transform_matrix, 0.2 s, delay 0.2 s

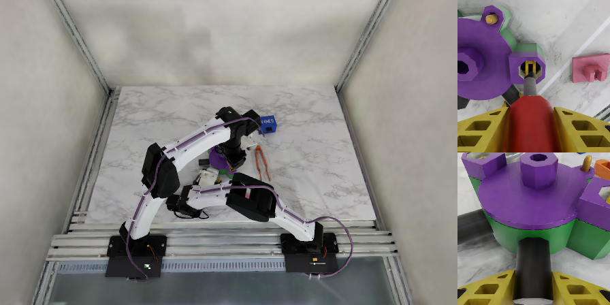R 248 41 26, 84 -34 -43, -37 -93 1, 26. L 268 -30 130, 0 -1 -100, -81 -59 0, 30. Camera -171 -4 943, 51 -2 -86, -1 -100 1
right matrix: 0.402 -0.373 0.836 0.248 -0.156 -0.928 -0.339 0.041 0.902 0.005 -0.431 0.026; gripper: 0.026
left matrix: 0.592 -0.806 0.002 0.268 -0.806 -0.592 -0.012 -0.030 0.011 0.005 -1.000 0.130; gripper: 0.030

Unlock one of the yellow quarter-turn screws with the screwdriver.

right matrix: 0.401 -0.373 0.836 0.248 -0.158 -0.928 -0.339 0.041 0.902 0.004 -0.431 0.026; gripper: 0.000
left matrix: 0.581 -0.814 0.006 0.271 -0.814 -0.581 -0.014 -0.033 0.014 0.004 -1.000 0.123; gripper: 0.000
